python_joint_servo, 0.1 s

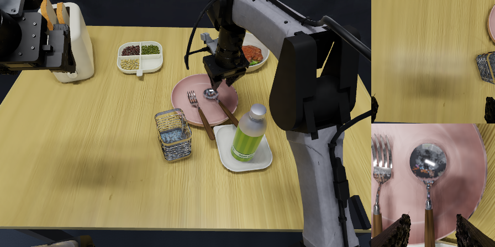R joints 17 138 129 -77 0 -5, 459 -65 87, 6 2 -100, 38 -93 0, 42. L joints 13 77 98 -85 6 10, 272 261 311, 44 0 -90, 4 -100 1, 94. Camera -23 28 572, 58 1 -81, 1 -100 0
right.servo_j([0.300, 2.405, 2.244, -1.344, -0.004, -0.093])
right.gripper.move(0.042)
left.servo_j([0.234, 1.347, 1.707, -1.477, 0.103, 0.168])
left.gripper.move(0.094)

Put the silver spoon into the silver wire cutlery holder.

right.servo_j([0.304, 2.471, 2.295, -1.404, -0.001, -0.097])
right.gripper.move(0.041)
